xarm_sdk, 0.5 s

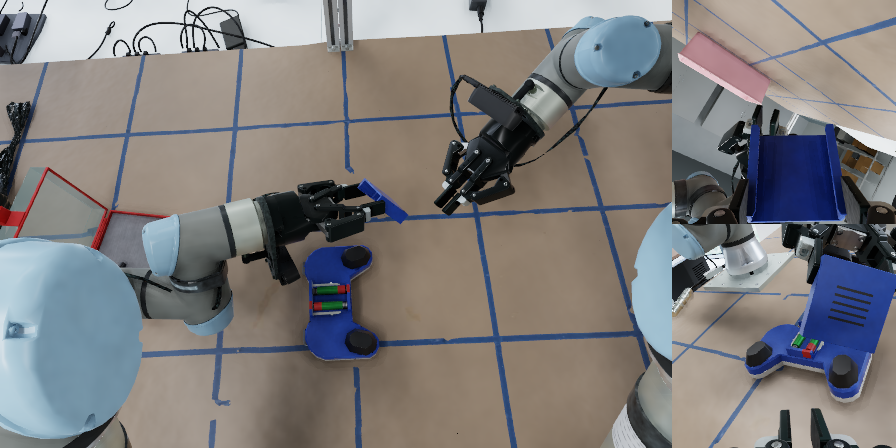R 500 -160 161, -55 68 -49, 83 48 -28, 17. L 498 -40 197, 30 -93 -22, 78 37 -50, 62. Camera 171 -12 823, 42 4 -91, -3 -100 -6
right.set_servo_cartesian([500.0, -160.0, 161.2, -150.6, -55.7, 94.8])
right.set_gripper_position(163)
left.set_servo_cartesian([498.4, -39.8, 196.9, -113.7, 56.8, 177.6])
left.set_gripper_position(601)

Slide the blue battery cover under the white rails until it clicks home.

right.set_servo_cartesian([526.5, -114.6, 186.3, -113.9, -56.9, 53.3])
right.set_gripper_position(161)
left.set_servo_cartesian([498.4, -39.8, 196.7, -113.6, 56.7, 177.6])
left.set_gripper_position(213)
